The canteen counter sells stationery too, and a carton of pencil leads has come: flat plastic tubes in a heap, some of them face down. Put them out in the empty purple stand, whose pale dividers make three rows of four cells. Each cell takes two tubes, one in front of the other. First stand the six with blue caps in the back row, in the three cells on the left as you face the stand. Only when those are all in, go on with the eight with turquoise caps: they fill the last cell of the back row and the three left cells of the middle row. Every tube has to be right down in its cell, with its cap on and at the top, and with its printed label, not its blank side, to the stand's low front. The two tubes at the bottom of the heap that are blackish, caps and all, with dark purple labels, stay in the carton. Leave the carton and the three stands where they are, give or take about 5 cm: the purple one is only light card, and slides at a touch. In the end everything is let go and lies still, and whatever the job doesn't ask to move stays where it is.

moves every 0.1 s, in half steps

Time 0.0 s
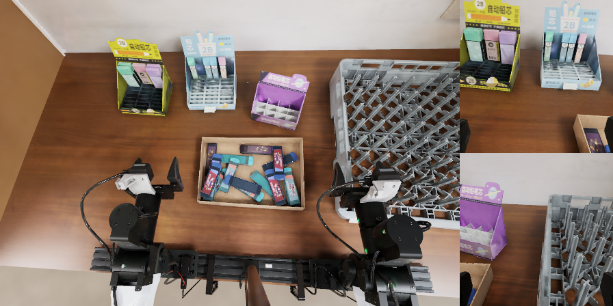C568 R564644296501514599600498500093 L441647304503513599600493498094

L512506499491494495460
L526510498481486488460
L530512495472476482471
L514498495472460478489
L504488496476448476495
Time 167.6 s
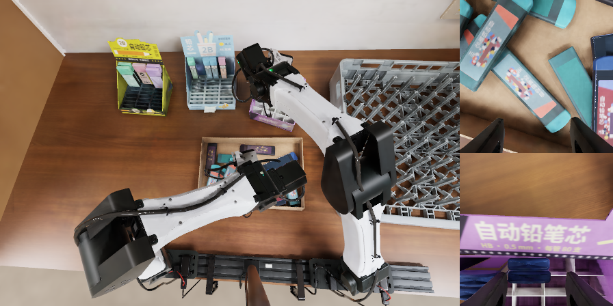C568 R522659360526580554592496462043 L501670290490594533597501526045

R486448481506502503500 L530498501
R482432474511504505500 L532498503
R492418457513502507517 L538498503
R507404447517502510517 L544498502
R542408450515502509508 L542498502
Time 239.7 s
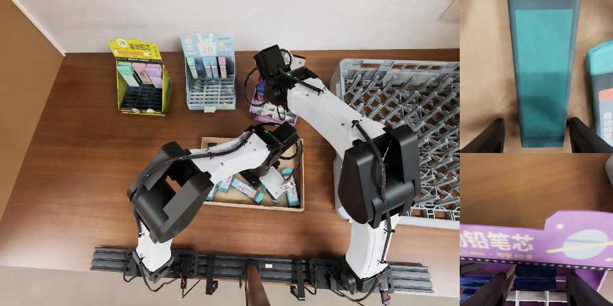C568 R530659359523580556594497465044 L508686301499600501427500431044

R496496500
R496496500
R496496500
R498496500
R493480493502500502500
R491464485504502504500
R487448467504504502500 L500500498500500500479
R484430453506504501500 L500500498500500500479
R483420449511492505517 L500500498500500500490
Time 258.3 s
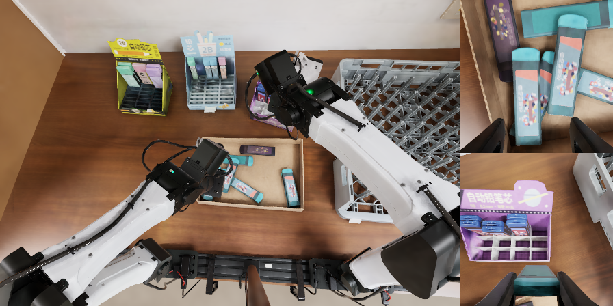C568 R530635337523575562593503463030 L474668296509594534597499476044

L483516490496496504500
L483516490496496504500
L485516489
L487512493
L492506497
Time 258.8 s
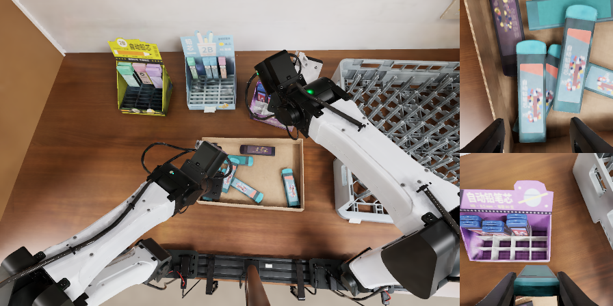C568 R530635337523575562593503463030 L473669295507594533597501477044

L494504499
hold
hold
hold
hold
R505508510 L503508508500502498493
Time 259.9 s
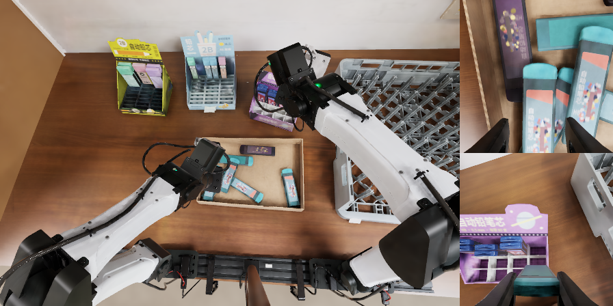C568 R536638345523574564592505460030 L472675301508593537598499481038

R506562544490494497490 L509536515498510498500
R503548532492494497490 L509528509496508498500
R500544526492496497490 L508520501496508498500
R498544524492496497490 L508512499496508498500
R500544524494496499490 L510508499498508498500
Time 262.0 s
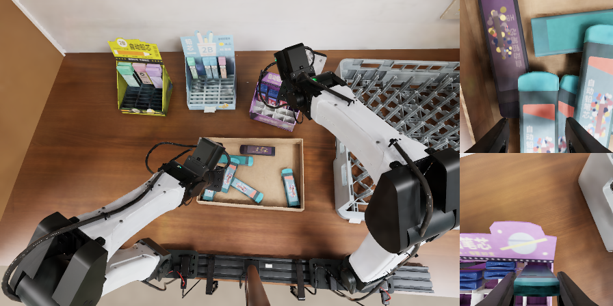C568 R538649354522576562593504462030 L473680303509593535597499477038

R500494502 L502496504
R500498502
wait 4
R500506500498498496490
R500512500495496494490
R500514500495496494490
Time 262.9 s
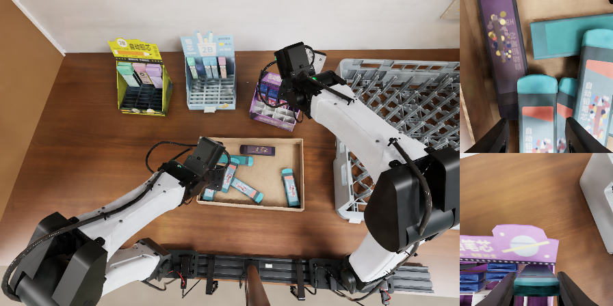C568 R538649354522576561593503463030 L473680303510593535597499477038

R500512498496498496490
R500506498
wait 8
R500500500502502500490
R500500500502504502490
R502506500
R502512502500504502490
R502512500
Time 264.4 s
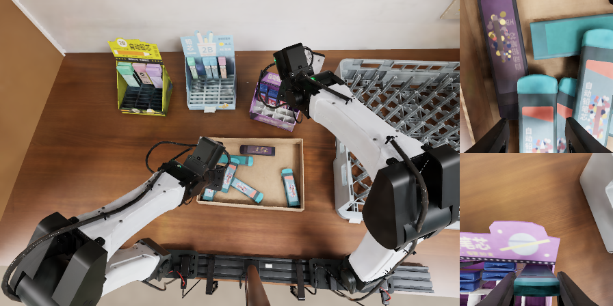C568 R538651354522577560593501464030 L473680303510593535597499477038

R502518500496502498490
R500520500
R500516500496500498490
R502508500
hold
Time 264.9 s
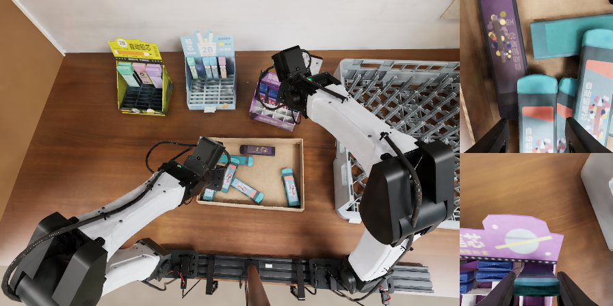C568 R538654354523578559593500464030 L473680303510593535597499477038

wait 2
R500504500 L500506500500498502500
R500510500 L502512500500496504500
R500510500 L502512500
R500514498498500498490 L500512500500496504500
R502518498 L498512500498498504500
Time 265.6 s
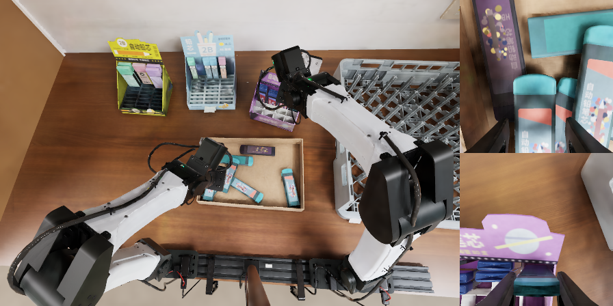C568 R538654354523578558593499464030 L474682303508594534598499478038

R502516498 L498510500
R502516500496500498490 L500512502
R502520500 L500512504500502502500
R502518502 L500510502
R502514504 L498506498
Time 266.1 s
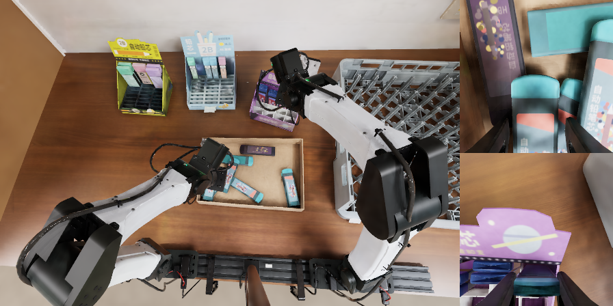C568 R538657355524579557593498464030 L474684303507594532598500478038

R502512504
R503508506
R502506504
R502502504
R502500504
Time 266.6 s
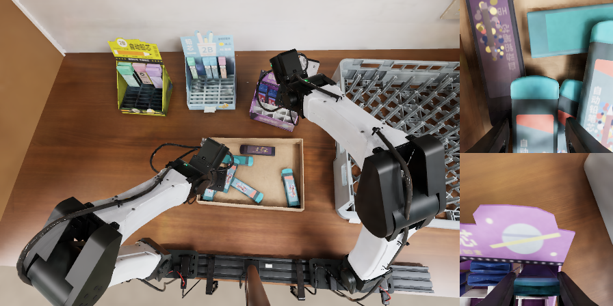C568 R538658355524579556593498464030 L474684303507594532598500478038

R502500504
R502500504
hold
hold
hold
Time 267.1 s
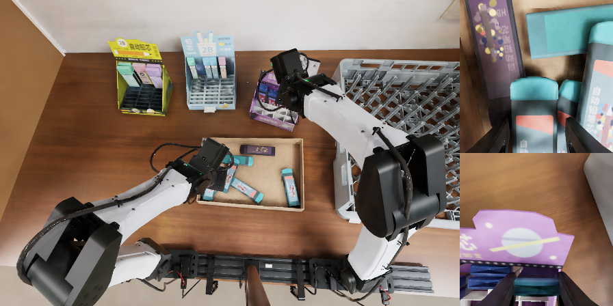C568 R538658355524579557593498464030 L474684303507594533597500477038

hold
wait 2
R500502498500500500514 L500502498500500500485
R500502498500500500515 L500502496500500500485
R502502498500500500510 L498502496498500500493
R502502498 L498502496498500500493
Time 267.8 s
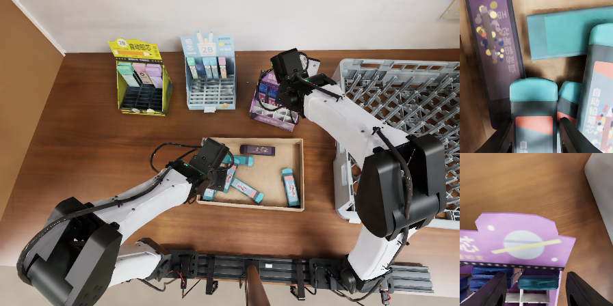C568 R538658356524578557593499464044 L474684303507594533597500477030

R502504496 L498502496498500500493
R502504496 L498502496
R502504496 L498502496
R502504496
R497488486 L502486500500500500490
R492472479500502502500 L504470504502500498490
R486454461502504502500 L511450507504498498490
R484432453508504501500 L521432514506496495490
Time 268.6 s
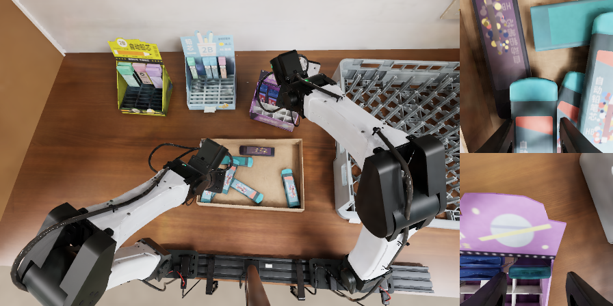C568 R539658352525580554593495463044 L472682301505595530597502477030

R467418447507502509517 L532418523514498495490
R457416444502498520517 L535414531522498494490
R455438446489498529508 L535426527530502497490
R449450452481496538500 L530440521536508503490
R440450455478496544500 L534444521540510502490
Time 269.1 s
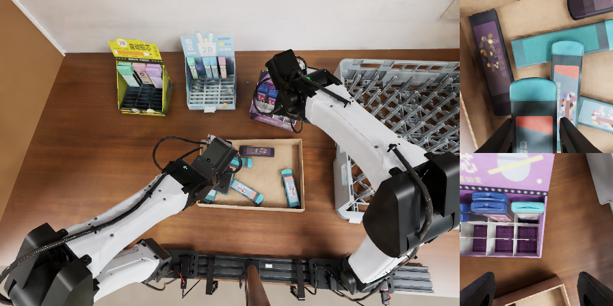C568 R534652340519589542594497465060 L479671302508591542595505471030

R434450456476494548500 L536446523544508502490
R432450456474494551500 L536452519543508506490
R430452454472494551500 L536454519543508506490
R429456452470496551500 L536452519545508506490
R432462454469496551500 L534452519545508508490
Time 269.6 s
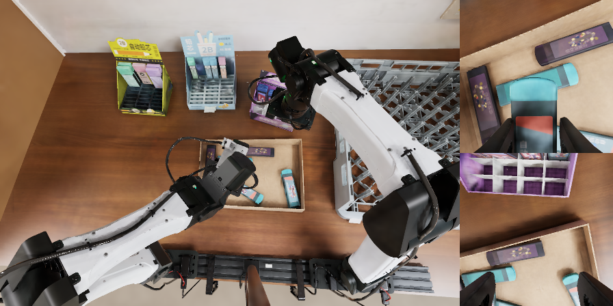C568 R525646329494597522594513467060 L489663304514576564592514463030

R434468454466496549500 L534450517545508508490
R434474454466496547500 L532452517545508510490
R447478469475498538500 L515464515531502509490
R449480470477498536500 L511470513529502509490
R455478470477498534500 L517470512529502507490
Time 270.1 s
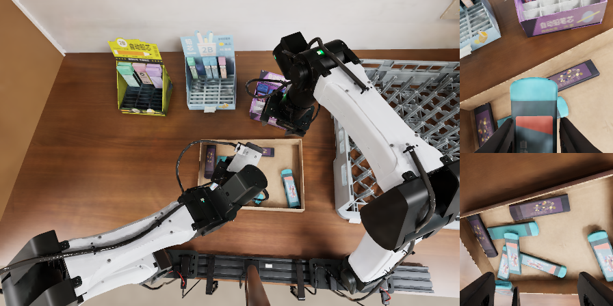C568 R517644321474597503590525465060 L496655306518559579589524462030

R457480470477498532500 L521472510527504508490
R464480481484498526500 L511482507519502510490
R466486485490500519500 L507488507517502509490
R471490487495500514500 L511490507515502507490
R473494486497500510500 L513490507515502507490
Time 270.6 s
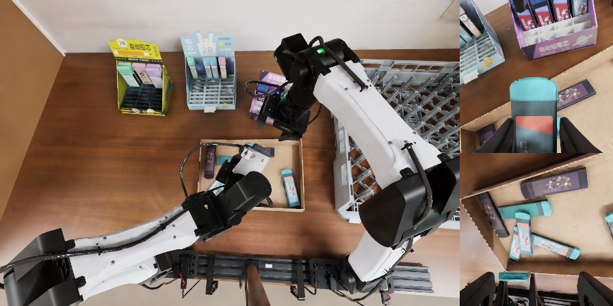C568 R514643318465593496588531463060 L499651307520549585587530462030

R476498482495502509500 L512490505513502507490
R476498476495500507500 L511490505513502507490
R473496472495500509500 L512490505515502507490
R476492476497500508500 L509494505511500507490
R480486480499500508500 L504498504507500507490
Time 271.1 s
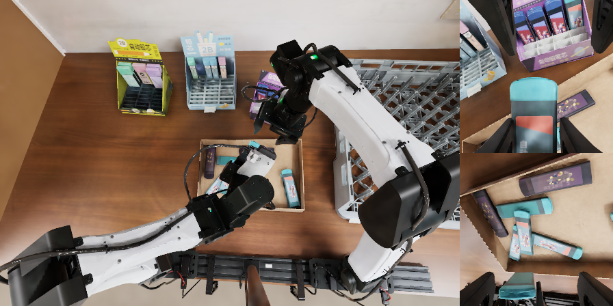C568 R512646316465593494587531462060 L502650307521543588586535462030

R482480484501500508500 L502498504
R484478483501500508500 L502498504
R484478483501500508500 L502498502
R484476483501500508500 L502498502
R487478487501500508500 L502498502
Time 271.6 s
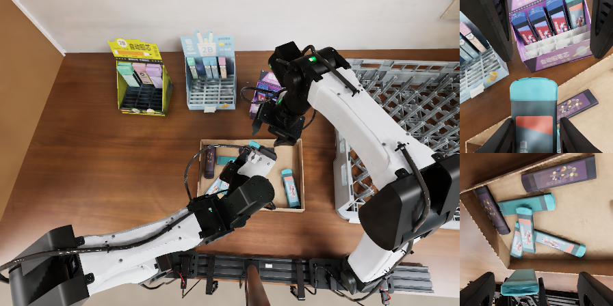C568 R510645315463593493587532462060 L502650307520543588585537463030

R493482491 L502498502
R497490494 L502498502
L502496502
L504496502
L502496502
L502496502
L502496502
L502496502
L502496500
L502496500
L502496502
L502496500
L502496500
L502496502
L502496500
L502496500
L502496502
L502496502
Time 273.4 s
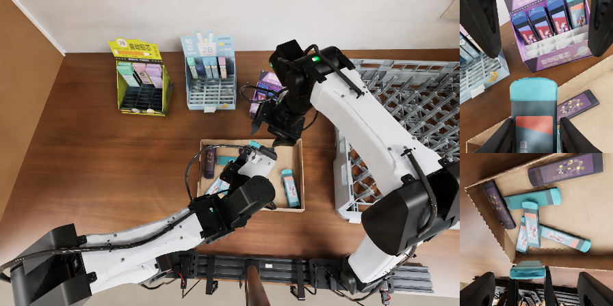C568 R510643314461592494586534462060 L502650308520542588585537463030

hold
hold
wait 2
R494506497
R487512493502500502500
R481514492
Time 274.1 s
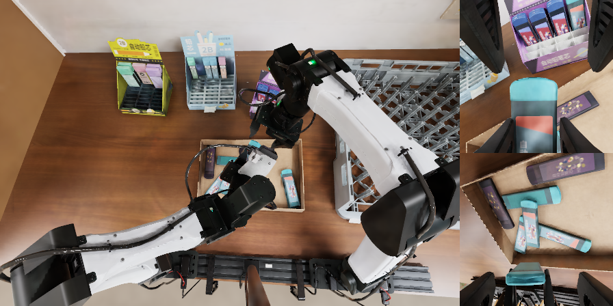C568 R509646313461592493586533462060 L502649308520542588585537463030

R481508492505498506500
R482500496507500505500
R488494499507500505500
R488494497504500504500
R490498497
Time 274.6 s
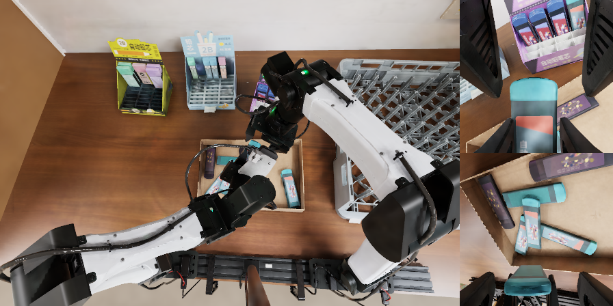C568 R506648312460592493586535463060 L502649308520542588585537463030

R489502495
R489502495
R494496501
R497492506506500501500
R497490508506500503500
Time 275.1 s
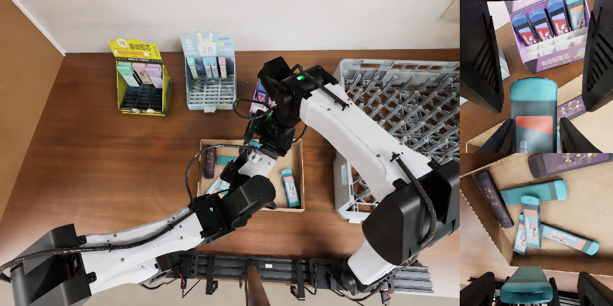C568 R505650311460592493586534463060 L502649308520542588585537463030

R497490508506500503500
R499490506506502501500
R499490506
R499490506
R498492504
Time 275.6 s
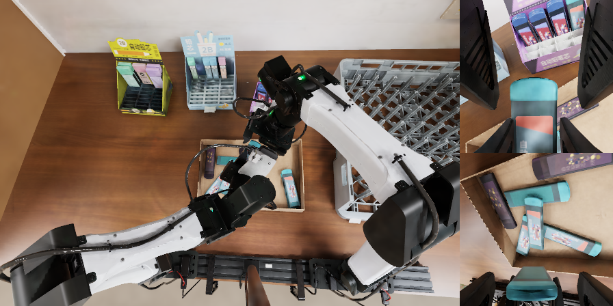C568 R505649311460591495586536463060 L502649308520542588585537463030

R500496502
hold
hold
hold
hold
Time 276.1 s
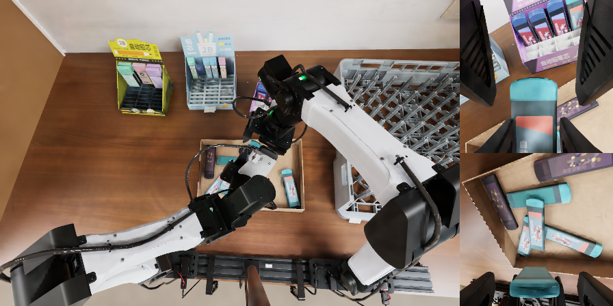C568 R505648311460591496586536463060 L502649308520542588585537463030

R500500500500500500461
R500500500500498500461
R500500500500498500482
R500500500498500500492
R500500500498500500492
R500500500500500500492
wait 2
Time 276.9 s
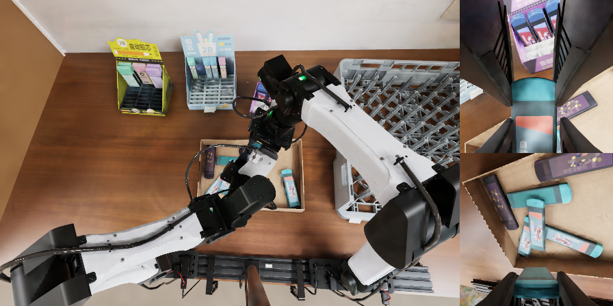C568 R504648311459591496586536463030 L502649307520542588585537463030

L500500500500498500525
L500500500500498500525
L498500500500498500515
L498504498
L498504498
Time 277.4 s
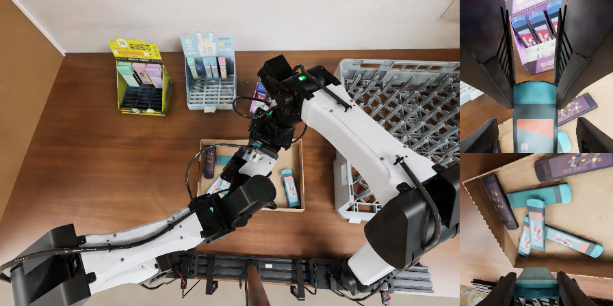C568 R504648311459591496586536463030 L502649308520542589585537463054

L498504498
R509498511 L495498490500498498500
R516494525 L492492483500498496500
R526486540504500498490 L488492473
R531482557508500497490 L479492470501498494500
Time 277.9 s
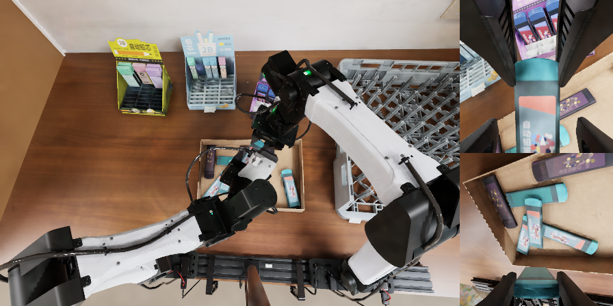C568 R507645313460592496586536463030 L502648305520542589586537463054

R531486557519504486490 L480494476489496491490
R529490550526508478490 L480504482475496492491
R534492543531510469490 L485514487467494489495
R538486541537510465490 L493512493466494483500
R542474538541510464490 L486522497465492485500
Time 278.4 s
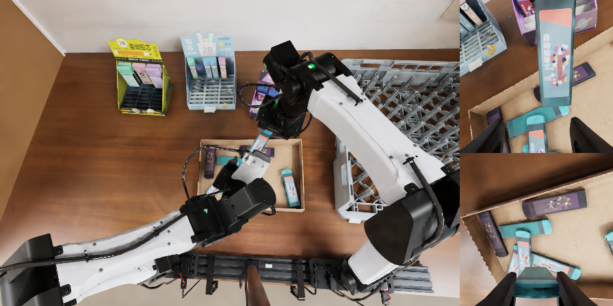C568 R513644320474596512590528466030 L496652302515557581586533461045

R548468538543512464490 L484530497463492487500
R551470535541514462490 L484532497463492487500
R551476535539514460490 L486536495461494488500
R551478533539514460490 L486540495459494490500
R553476533541514460490 L487540493459496490500
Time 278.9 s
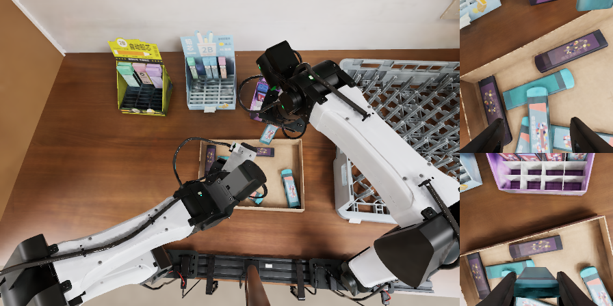C568 R519638326496592538593517468030 L490658302510575566590522461045

R555474533541516460490 L489538493459496490500
R555470531541516460490 L489538493459496488500
R553476533537516463490 L489536493459496488500
R549482532531512465490 L491532493463496489500
R540488524524510472490 L499524492471498491500
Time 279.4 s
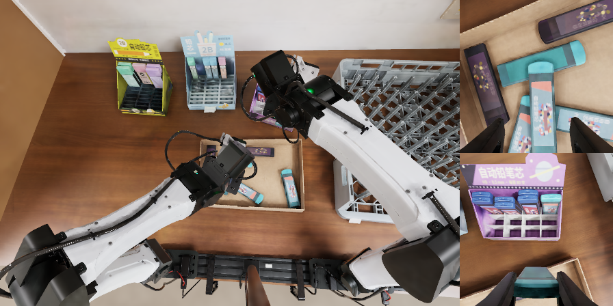C568 R527635333516580557593507464030 L485665302508588547592511463045

R532494519514506481490 L503518492477500490500
R524496518509504487490 L501514492481500492500
R520498518505502491490 L497514494481500494500
R520502518503502494490 L497512494483500493500
R520506520503502494490 L498512496484500495500
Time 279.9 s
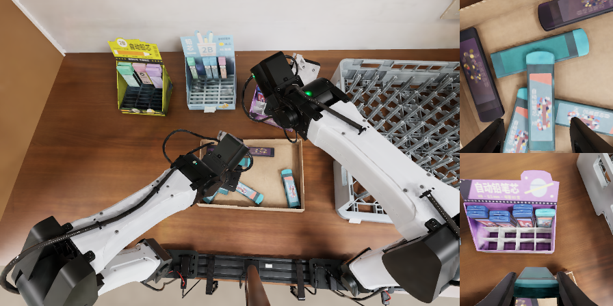C568 R528634335520577561593504464030 L484668302510592537594504465045

R522510522501502494490 L497512494484502495500
R520512518499502494490 L502508496488502495500
R515514513499502494490 L502506496491504495500
R511514511 L504502496496504496500
R511516509497502494490 L502502496496504498500
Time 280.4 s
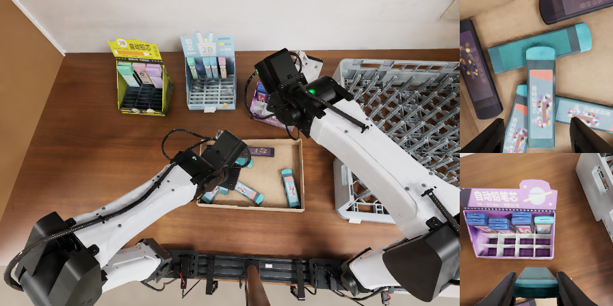C568 R529633336520576562593505464030 L484669302510594533594502466045

R511516507497502494490 L502502498
R511516509497502494490 L502502498
R509516507
R507514505
R504514504
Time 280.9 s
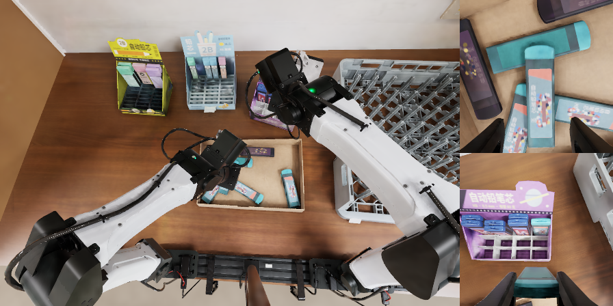C568 R531634337522576561593503463030 L484670301511594532593501464045

R502510502
R500504502
hold
hold
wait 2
R505506510
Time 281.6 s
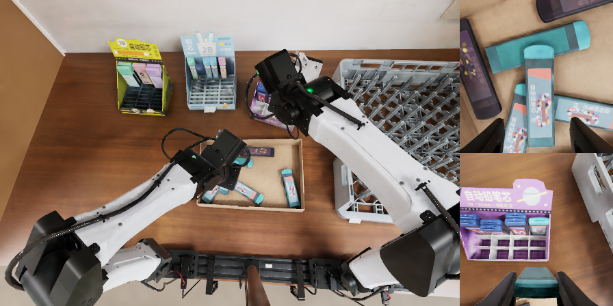C568 R531636338523576561593502463030 L484670301511594532593501464045

R510514521
R517528535
R520540542
R520546542494498501490
R515542537494496501490
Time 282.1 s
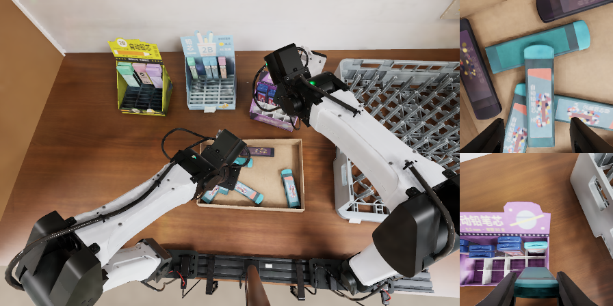C568 R536641346525574562592502460030 L484670301511594532593501464045

R509534529494494503490
R502526520496494502490
R502522518496494502490
R501518514496496502490
R503518512496496504490
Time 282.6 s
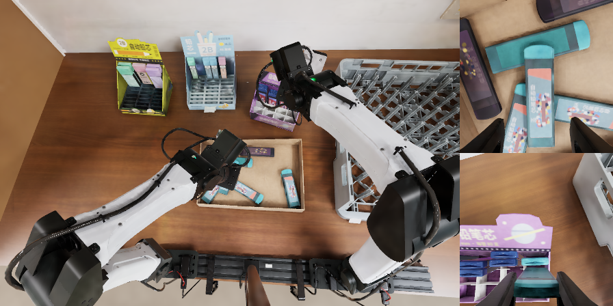C568 R538645351525575561592502461030 L484670301511594532593501464045

R503514514
R503512514
R501514512
R501512512
R501506508
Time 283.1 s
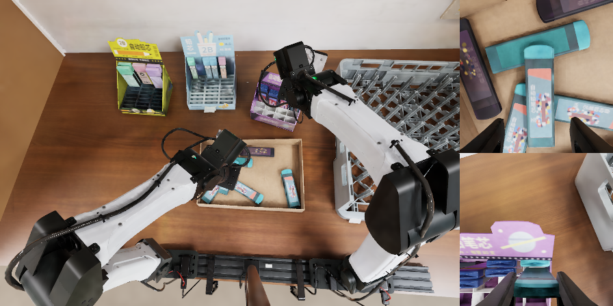C568 R539648353524576561592502461030 L484670301511594532593501464045

R499502506
R498500504
R498498504
R498498504
R498498504
R498498504
R498496502
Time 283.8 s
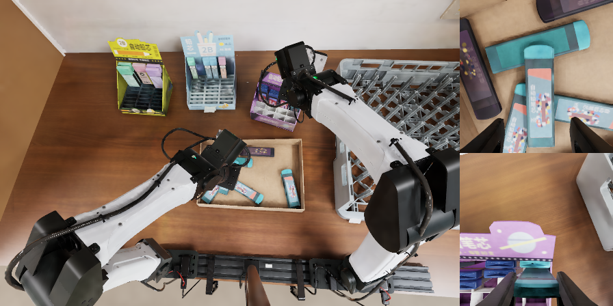C568 R539649354523576560593502462030 L484670301511594532593501464045

R496494502
R496494502
R498494502
R498494502
R498494502
R498494502
R498496502
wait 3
R498504500500498498490
R498512500498496496490
